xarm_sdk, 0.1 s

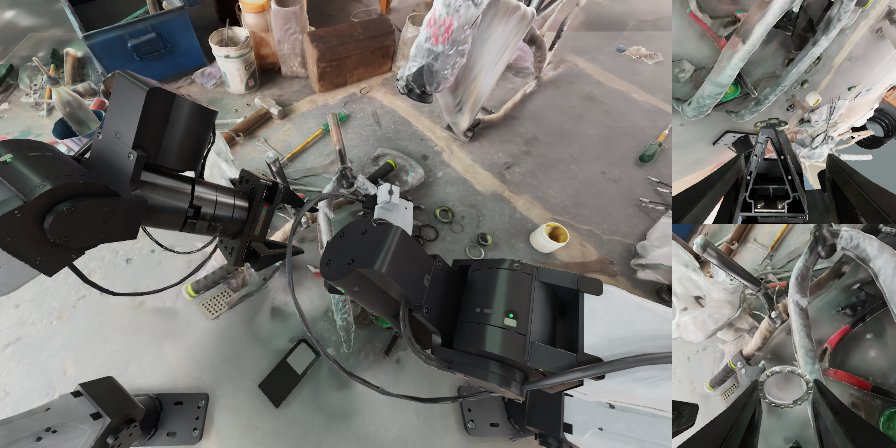R 217 -15 181, 64 36 -67, 1 -88 -47, 38. L 228 42 226, 13 -74 -65, 74 -36 57, 57. Camera 56 0 551, 48 -2 -88, -2 -100 1
right.set_servo_cartesian([216.8, -15.4, 180.5, -145.1, -34.6, -21.2])
right.set_gripper_position(326)
left.set_servo_cartesian([228.2, 42.2, 225.7, 139.1, 30.2, 40.5])
left.set_gripper_position(494)

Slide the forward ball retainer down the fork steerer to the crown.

right.set_servo_cartesian([218.3, -11.2, 206.4, -140.5, -35.3, -24.8])
right.set_gripper_position(290)
left.set_servo_cartesian([228.1, 42.2, 225.8, 139.1, 30.1, 40.4])
left.set_gripper_position(492)
